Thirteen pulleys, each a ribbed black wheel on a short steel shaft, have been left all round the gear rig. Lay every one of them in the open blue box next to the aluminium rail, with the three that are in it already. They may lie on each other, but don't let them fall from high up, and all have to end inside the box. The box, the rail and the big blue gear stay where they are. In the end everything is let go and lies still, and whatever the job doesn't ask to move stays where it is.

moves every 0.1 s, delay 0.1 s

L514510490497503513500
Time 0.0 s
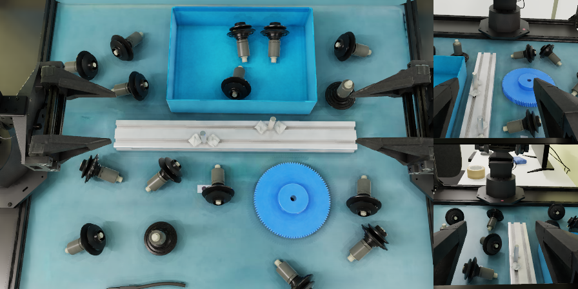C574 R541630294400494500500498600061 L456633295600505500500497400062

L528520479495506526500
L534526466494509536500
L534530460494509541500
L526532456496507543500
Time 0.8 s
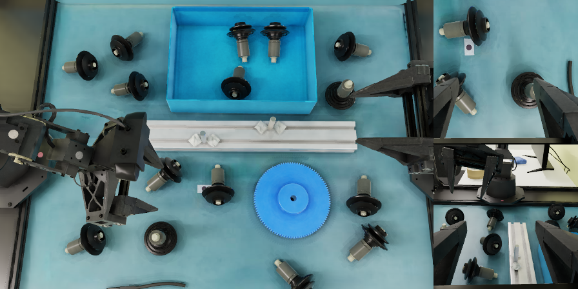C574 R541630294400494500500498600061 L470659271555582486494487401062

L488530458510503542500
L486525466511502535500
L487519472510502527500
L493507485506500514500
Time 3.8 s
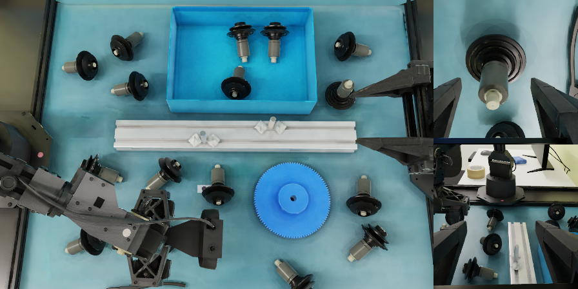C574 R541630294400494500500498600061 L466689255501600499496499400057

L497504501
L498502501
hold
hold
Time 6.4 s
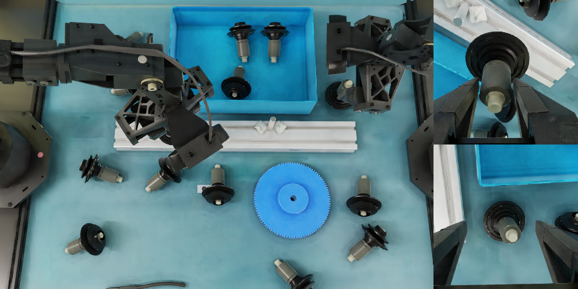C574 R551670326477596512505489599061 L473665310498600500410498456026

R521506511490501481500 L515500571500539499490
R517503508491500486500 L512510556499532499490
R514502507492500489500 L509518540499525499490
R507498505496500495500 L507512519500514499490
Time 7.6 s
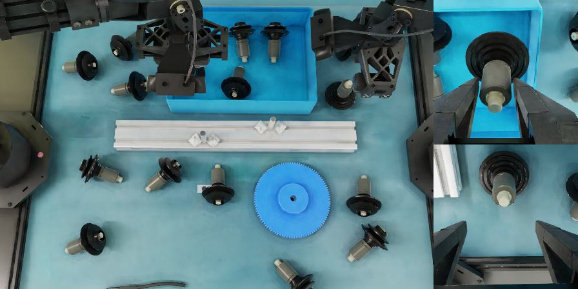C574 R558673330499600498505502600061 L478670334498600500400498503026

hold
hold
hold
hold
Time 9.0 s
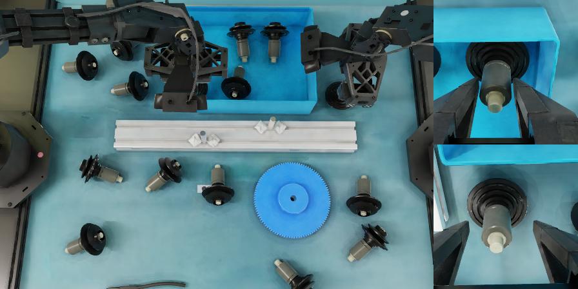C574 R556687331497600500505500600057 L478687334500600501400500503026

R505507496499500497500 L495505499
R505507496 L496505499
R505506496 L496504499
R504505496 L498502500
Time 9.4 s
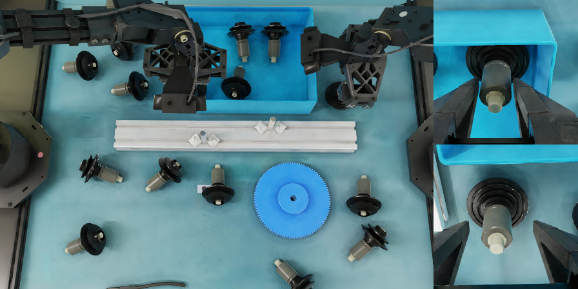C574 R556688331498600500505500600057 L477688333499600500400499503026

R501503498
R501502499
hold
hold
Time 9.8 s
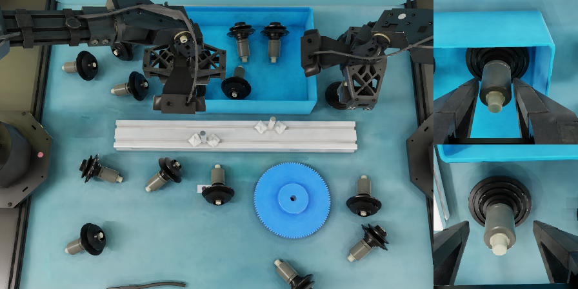C574 R557689330499600499505501600057 L477689333499600500400499503026

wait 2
R500500500500500500460 L500500500500500500514
R499499500500500500460 L500500501500500500510
R499499500500500500460 L500500500500500500508
R500500500500500500475
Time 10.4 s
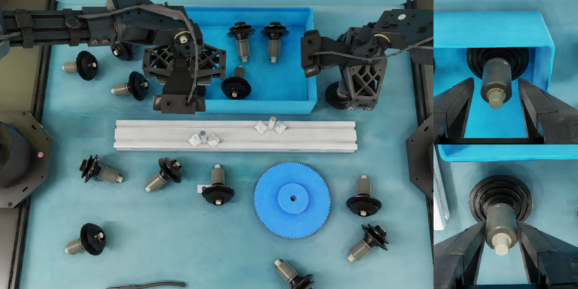C574 R557689330499600499505501600026 L477689333499600500400499503035

R500500500500500500475
R499499500500500500475
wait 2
L500486500500489500500
L500472500500478500500
R499491500 L499458501500468499500
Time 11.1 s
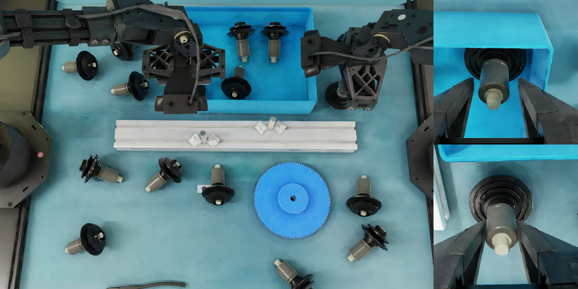C574 R557689330499600499505501600026 L476688333497600500400497495035

R499482500 L498447502501463497500
R495465502 L484457503502460497500
R492453503 L471470505502459497500
R484446504 L459489505501458498500
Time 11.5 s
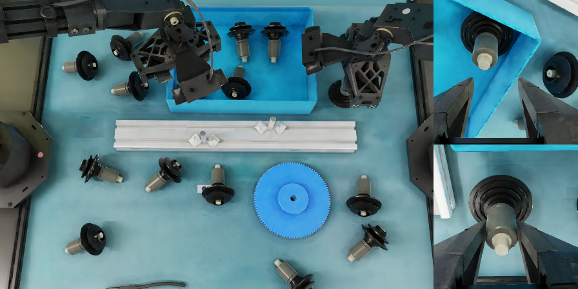C574 R557683330501600498505502600026 L472675332497600499413497450035

R478444504 L455502505501458499500
R465452505501499503490 L455508504501458499500
R455461505 L455510503501459499500
R449479506 L455510504501459499500
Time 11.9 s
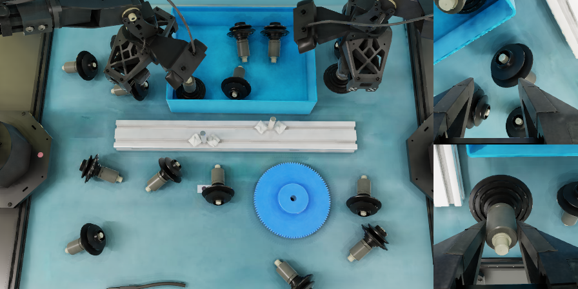C574 R549667330500600499504501600026 L457676333497600499451498413035

R449492505 L456511504501460499500
R462506505 L463509503501466499500
R475514504 L470507503501473499500
R487510504 L483504501501485499500
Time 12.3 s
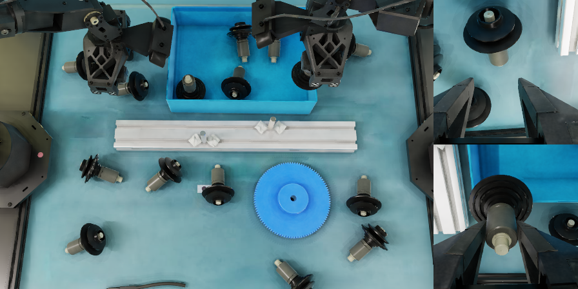C574 R535666331501600498503502600026 L443680334498600499495499400035

R493502503 L493502501501494499500
R496496502
R496496502
R497496502
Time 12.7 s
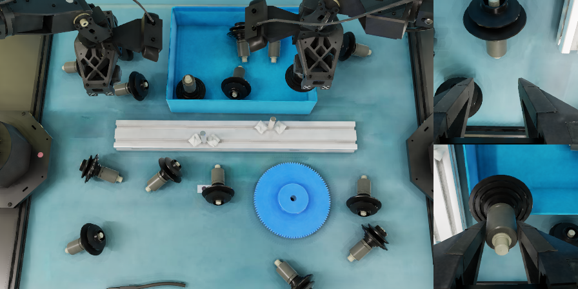C574 R533669331500600498503502600026 L440681334498600499503499400035

R497496502 L500499502
R498496501
R499497501
hold
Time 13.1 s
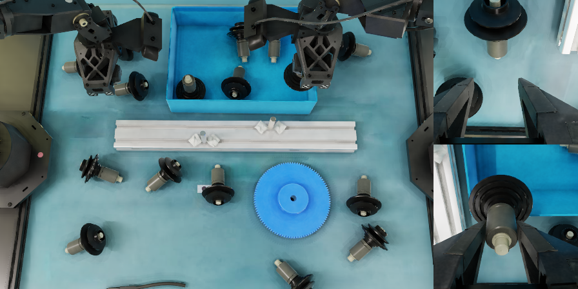C574 R532668332499600499504501600026 L440681334499600499504499400035

hold
hold
R500521501 L500521500500500500522
R499543501 L500543501500500500522
R501552499 L500551500499500501513
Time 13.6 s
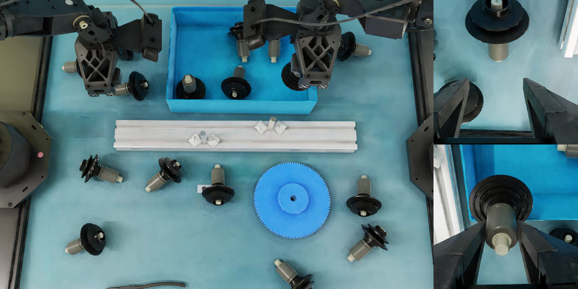C574 R531671332497600500504500600026 L440685335500600500504500400049

R503549499 L499547499
R504536498 L499535499
R505527498499499497490 L499527499
R505517498 L499515499
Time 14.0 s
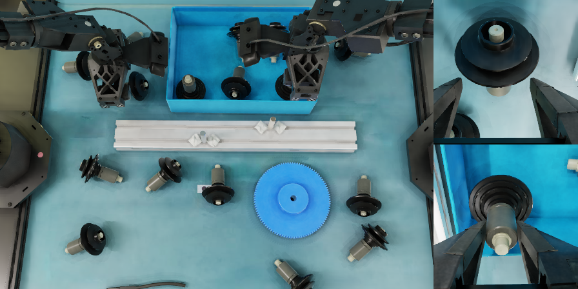C574 R530684333497600500504500600026 L440698335500600500504500400056

R505511497 L498509498
R505508497 L498505498
R506507497 L498505497
R506507497 L498504498
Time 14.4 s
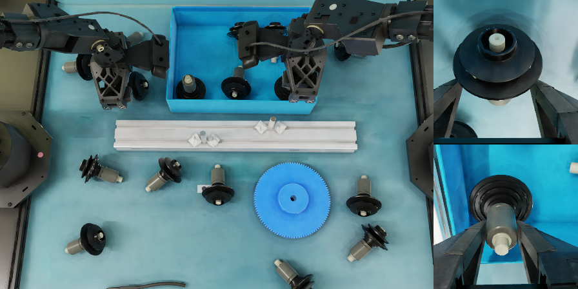C574 R530686333497600500504500600026 L441700335500600500505500400056

R506507497 L498504498
R504505498 L498503498
R502503499 L499502499
R501502499
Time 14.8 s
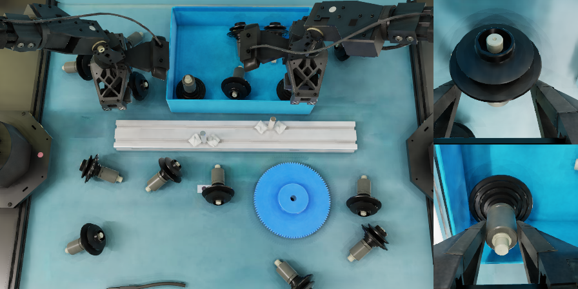C574 R531687332499600499504501600026 L440701335499600499505499400056

hold
hold
hold
hold
R500500500500500500514 L500500500500500500460
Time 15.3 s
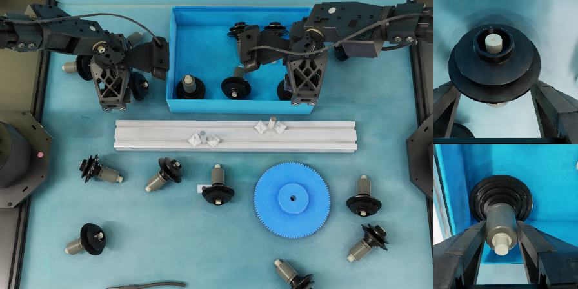C574 R531687332499600499503501600026 L440701335499600499504499400056

R500500500500500500509 L500500500500500500460
R500500500500500500507 L500500500500500500460
L500500500500500500476
L500500500500500500477
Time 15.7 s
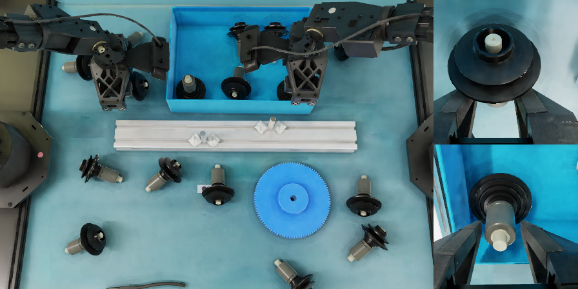C574 R531687332499600499503501600034 L440701335499600499504499400024

L500500500500500500477
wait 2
R500481500500509500500
R500462500500519500500
R491442493501529502500 L501487500
R482432486501535503500 L502473501
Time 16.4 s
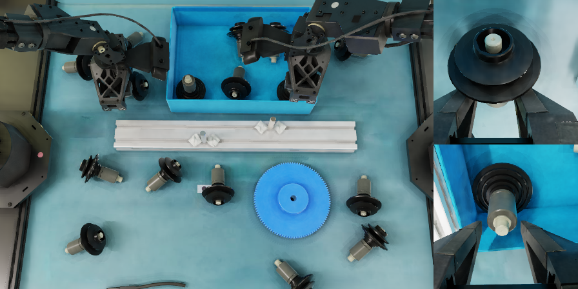C574 R532682331501600498519502598034 L440701335498600499504499400024

R468451469501537502500 L512450507501495499490
R458473456501538502500 L524434515502490497490
R453496448501537502500 L540438525503478497490
R452510447501536501500 L552447532503468497490
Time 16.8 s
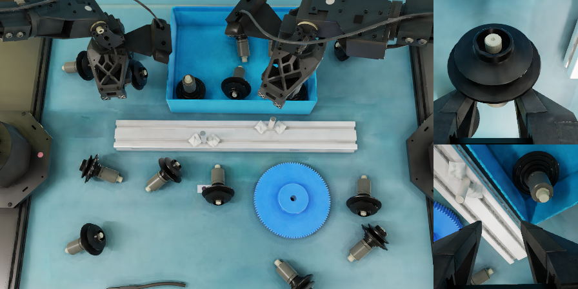C574 R522668320500600499563501578034 L443687336497600497514498401024

R452515448500537501500 L562468537502463498490
R451516449501537502500 L566484539502462499490
R451515450501537502500 L568496539502463499490
R452515450500536502500 L569500539502464498490
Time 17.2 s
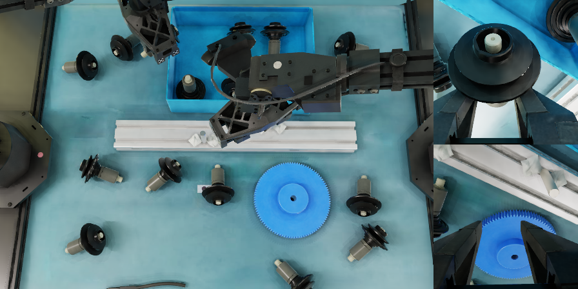C574 R504676299501600499594500534034 L466679351497600497563500422024

R460511459500530501500 L559500533502470498490
R467507467500524501500 L549497527502476498490
R480501482501514502500 L531493515502487498490
R489496494501506502500 L518489506503495497490
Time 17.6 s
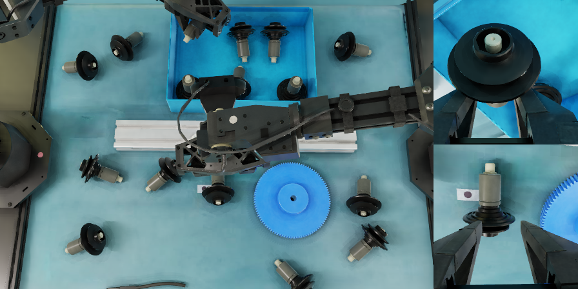C574 R493681286501600499600499504034 L481683361497600497584501446024

R495494501 L510488502503499497490
R496493504 L508488501503500497490
R496493504 L508488501503500497490
R497493504 L508488501503500497490
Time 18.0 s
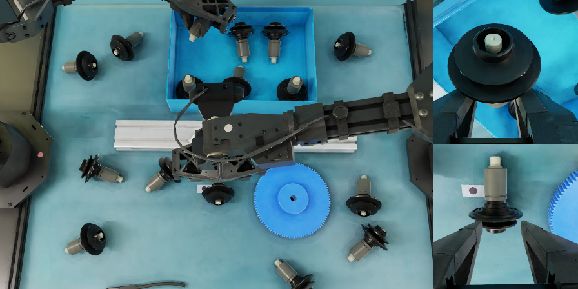C574 R492681285500600500600500503034 L482683361497600497585501447024

R497494503 L506489501502500498490
R498496502 L504491501
R499497501 L501493501
R499498501 L500495500
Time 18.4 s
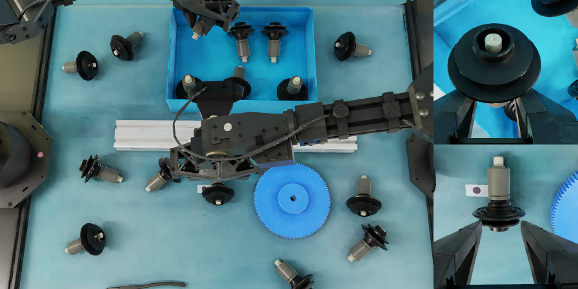C574 R492680286500600500600500502034 L484682361498600498585501447024

R499498501 L500495500
L501495500
L501495500
L501496500
hold
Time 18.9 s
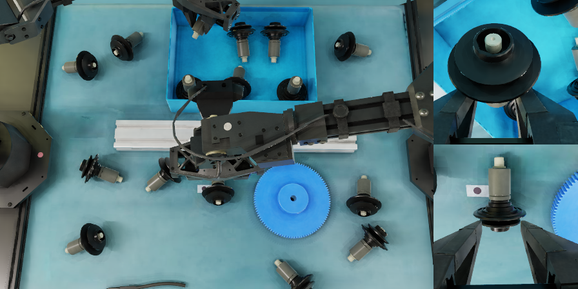C574 R491680286500600500600500502034 L484681361499600499585501447024

hold
hold
hold
R499521502500500500522 L500522500
R498542504500499500522 L500544501
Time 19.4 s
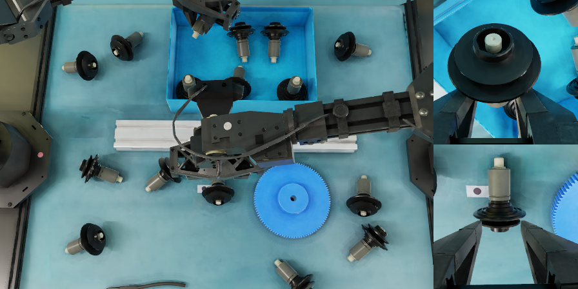C574 R491680286498600500600502502043 L485681361500600499585500447024

R500554505500499499512 L499554500
R503554505 L496557498498500503490
R504542504 L495547497498500503490
R504533502 L495537496498500503490
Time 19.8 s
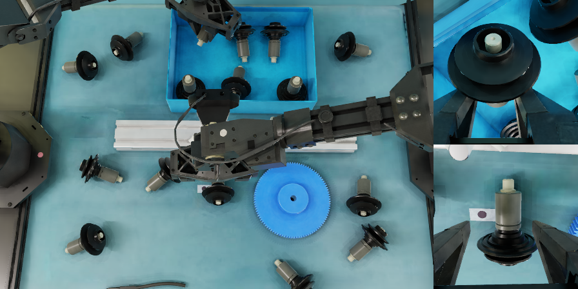C574 R489694288497600500600503502055 L486693362502600501585499447024

R505522502 L494528496498500503490
R506516500500499497500 L494522496497500504490
R506511500 L493518495497500504490
R506511500500499497500 L494517496498500503490
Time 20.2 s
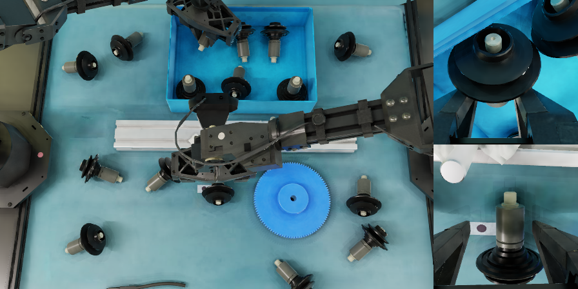C574 R489697288497600500600503502055 L486696362502600501585499447024

R506511500 L494516497498500503490
R506511500 L494515497498500503490
R504508500 L495513496498500503490
R503504500 L496508498
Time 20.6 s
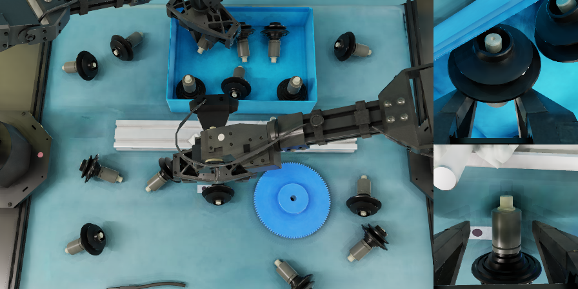C574 R490699288499600500600501502055 L485698362501600500585499447024

R502502500 L498504499
L499502499
hold
hold
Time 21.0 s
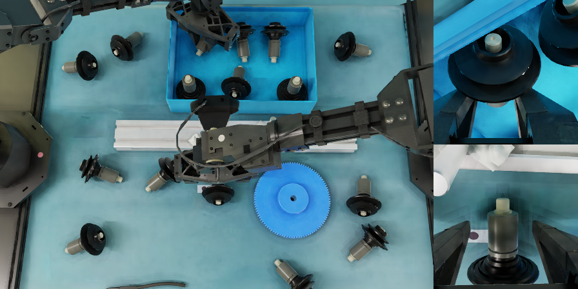C574 R491700288499600500600501502055 L484700361499600499585500447024

hold
R500500500500500500460 L500500500500500500514
R499500500500500500460 L500500499500500500511
R499500500500500500460 L500500500500500500509
R499500500500500500476
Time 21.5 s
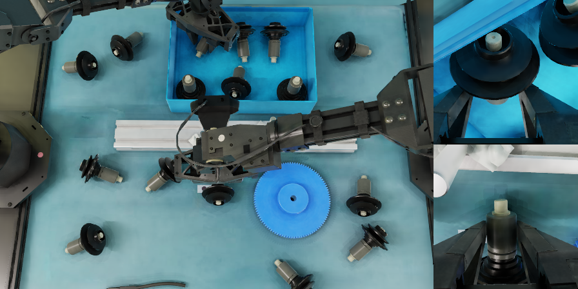C574 R491700288500600500600500502025 L484700361499600499585500447034

R499500500500500500476
R499500500500500500476
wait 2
L500490500
L500480499
R500484500 L500464501
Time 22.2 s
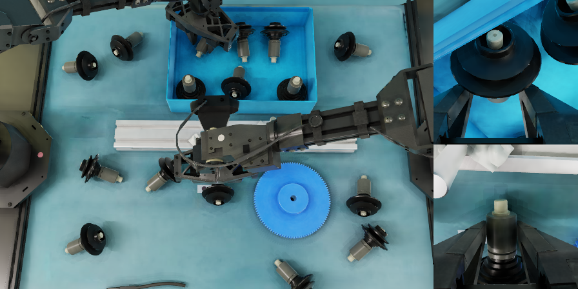C574 R491700288500600500600500502025 L483700361498600498585501447034

R501469502 L501449503
R505446511500491501490 L495442505502502496500
R508425520499482503490 L487444507502503496500
R514426534499469504490 L473456509502503497500
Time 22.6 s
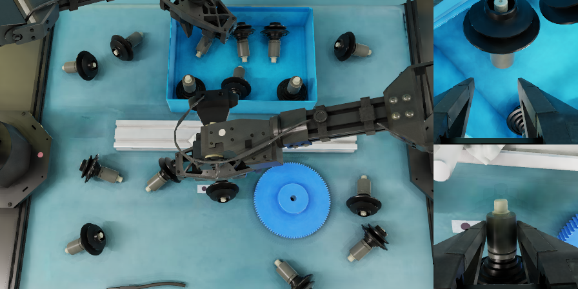C574 R493689290503600500599497515025 L481685360497600497584501445034

R521437544499461504490 L461469510502502498500
R528457552500457503490 L453484510
R534472557500457502490 L451493510501502498500
R536483558500456501490 L452499510501502498500
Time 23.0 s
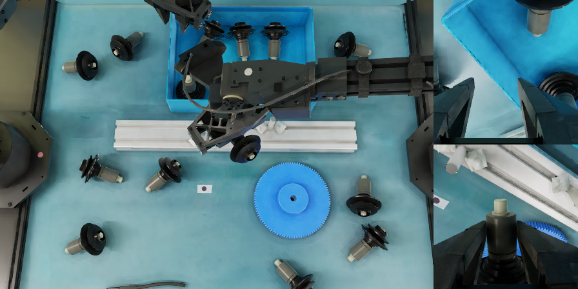C574 R501674307500600499576500565025 L467680362498600498582500443034

R537488558500456501490 L452501508501502499500
R537493558500456502490 L456501508502502499500
R536495557500456502490 L460501507502502499500
R535498557500457502490 L467500506
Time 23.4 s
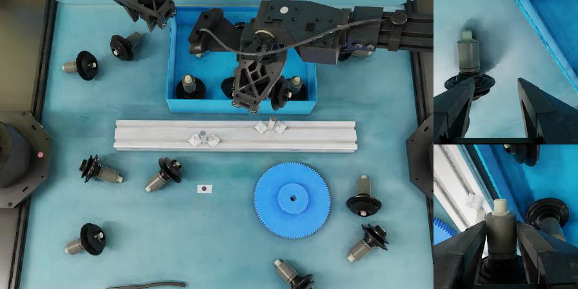C574 R514673328501600498526501596025 L451682364498600498580500440034

R535501556500457502490 L472500505501501499500
R528508545500464502490 L483499504
R521514533500471502490 L492498504
R511510514500484501490 L498497503
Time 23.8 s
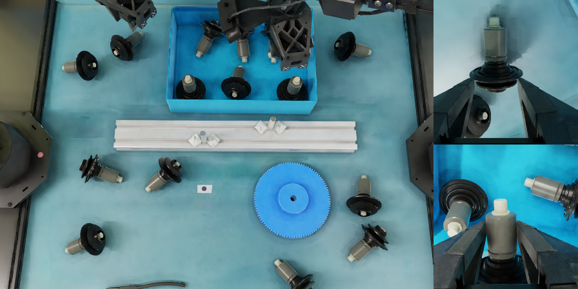C574 R524676345500600498482502598025 L445682365498600498580500440034

R505505503500494500490 L499496502
R502502497 L499497502
R501502497 L499497502
R501502497 L499498502
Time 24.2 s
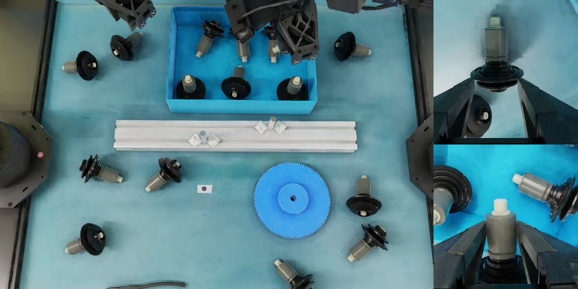C574 R525677348499600499473501596025 L445682365499600498580500439034

R501502497 L499499501
R501501497
R500500498
R499499498
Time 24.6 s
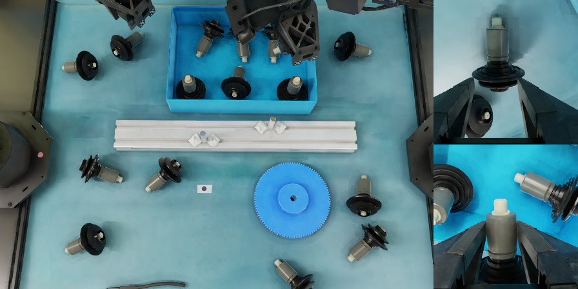C574 R526678348500600499473501596025 L445682365499600499580500439034

R499499498
R499499498
hold
hold
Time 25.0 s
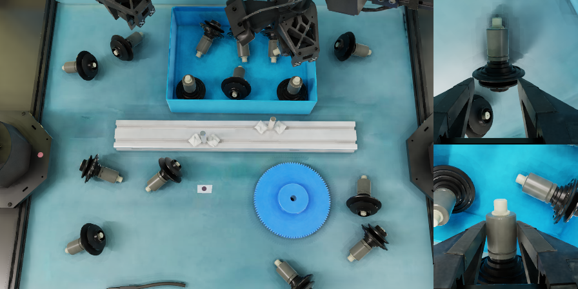C574 R526678347500600498472501596025 L445682365499600499580500439034

hold
hold
R499512501500510500490 L500515500500499500522
R498524501500521501490 L500531500500498500522
R498537500500519500490 L499541500500497500513
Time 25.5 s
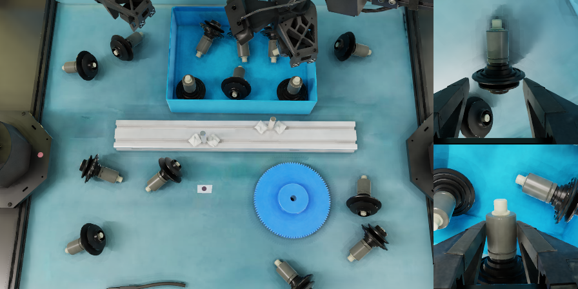C574 R525680347499600499484501599025 L445685366500600500580500440054

R499544500500512499490 L499546499
R499538500500505499490 L498539499
R499531499 L498533499
R499522500 L498525498
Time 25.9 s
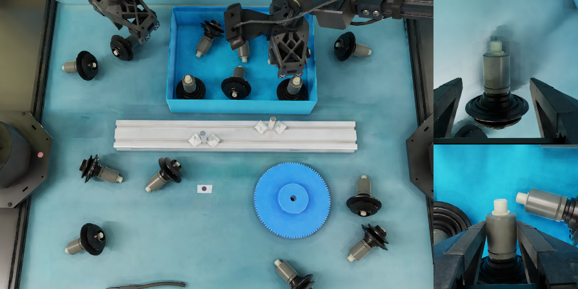C574 R524691347498600499493501600025 L445695366501600501581500441056

R500518500 L498520498
R501512499 L498514498
R501507500 L498510498
R501505499 L498508497
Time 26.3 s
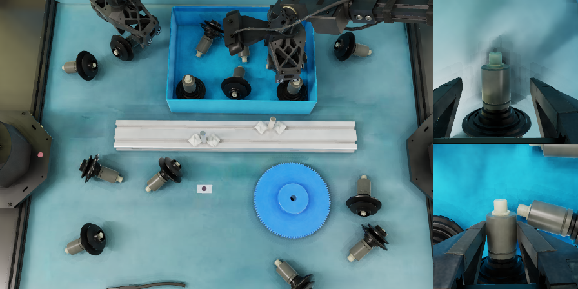C574 R524696347498600499493500600025 L445700366501600501581500441056

R501505499 L498508497
R501505499 L498507498
R502505500 L498507498
R501503500 L498505498
R500502500 L499503498
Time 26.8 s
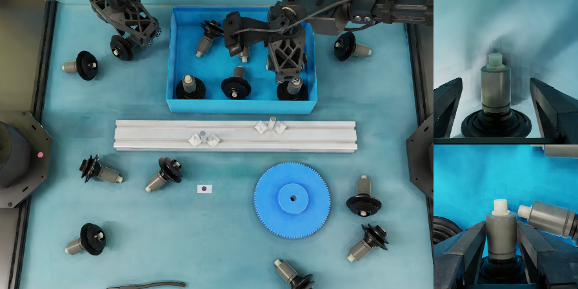C574 R524696347499600499494501600025 L444701366500600500581500441056

hold
hold
hold
hold
R500500500500501500514 L500500500500500500460
